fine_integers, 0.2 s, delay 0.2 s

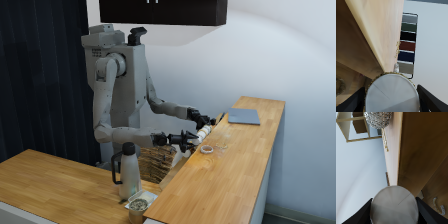R 636 -315 210, 87 48 -14, -18 3 -98, 49. L 658 -119 211, 65 -75 -13, 16 -3 99, 62. Base. Head 0 40. Camera 1034 -1834 960, -33 88 -34, 94 35 0
63624,-31504,20978,-14643,9854,-7012,4933,65801,-11917,21054,15770,6834,4545,6151,0,0,0,0,6967

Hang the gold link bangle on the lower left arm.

63625,-31502,20970,-14649,9859,-7005,4454,65893,-11870,20467,15832,6903,4580,7954,-15,-6,6,0,6967
